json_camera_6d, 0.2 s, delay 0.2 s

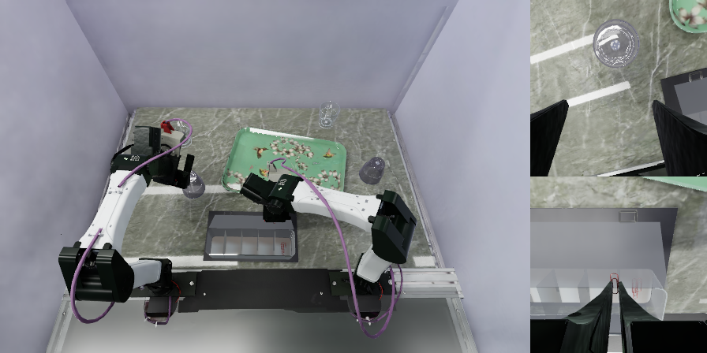R 30 127 911, -1 14 99, 100 1 1, 6. L -282 2 906, 14 -4 99, 96 26 -13, 86. Camera 948, 1 -52 -86
{"right": {"position": [0.030, 0.127, 0.911], "rotation": [0.011, -0.991, 0.135, 1.000, 0.013, 0.013], "gripper": 0.006}, "left": {"position": [-0.282, 0.002, 0.906], "rotation": [0.248, -0.966, -0.073, 0.958, 0.256, -0.128], "gripper": 0.086}}

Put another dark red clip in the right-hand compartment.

{"right": {"position": [0.057, 0.178, 0.874], "rotation": [0.019, -0.990, 0.137, 1.000, 0.018, -0.012], "gripper": 0.001}, "left": {"position": [-0.282, 0.002, 0.906], "rotation": [0.249, -0.966, -0.073, 0.958, 0.256, -0.129], "gripper": 0.086}}
